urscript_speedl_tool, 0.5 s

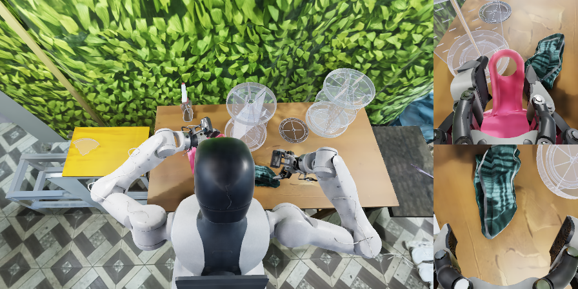R 255 1031 421, -59 76 27, 24 -15 96, 120. L 2 974 523, 90 36 25, 25 4 -97, 41. Camera 1208, -1 89 46, 100 1 0

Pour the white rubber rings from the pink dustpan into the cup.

speedl(in_tool([0.000, 0.000, 0.000, 0.00, 0.00, 0.00]), a=5) # right
rq_move(0) # right
speedl(in_tool([-0.148, 0.008, 0.026, -0.01, -0.42, -0.04]), a=5) # left
rq_move(255) # left
